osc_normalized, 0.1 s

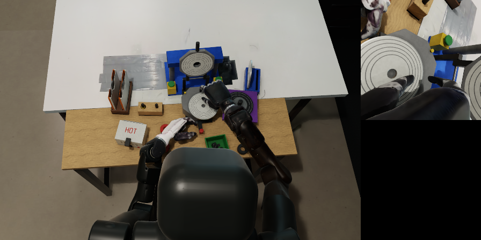R 558 -24 111, 33 51 -79, 74 38 55, 21, tips -19 86 181, -20 127 190, -27 87 128, -44 92 126, -64 97 121. L 436 -7 42, 1 -87 -50, 100 -3 9, 28, tips -2 102 163, -4 154 169, 13 111 115, 30 104 112, 46 110 111. Camera -16 42 1180, 40 1 -92, 5 -100 1

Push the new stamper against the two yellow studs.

[-0.002, 0.002, -0.003, 0.000, 0.000, 0.000, 0.46, 0.000, 0.000, 0.000, 0.000, 0.000, 0.000, 0.000, 0.000, 0.000, 0.000, 0.000, 0.000, 0.000, 0.000, 0.000, 0.000, 0.001, 0.006, 0.000, 0.000, 0.000, 0.25, 0.000, 0.000, 0.000, 0.000, 0.000, 0.000, 0.000, 0.000, 0.000, 0.000, 0.000, 0.000, 0.000, 0.000, 0.000]
